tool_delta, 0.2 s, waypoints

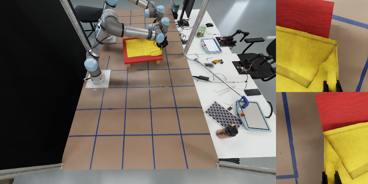R 237 849 1045, 4 100 1, -99 4 10, 12. L 220 848 1249, 4 100 -1, 96 -4 28, 12. Camera 985, -3 87 50, 100 3 0

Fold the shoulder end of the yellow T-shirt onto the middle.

R505528437521490497488 L506472439480487504488
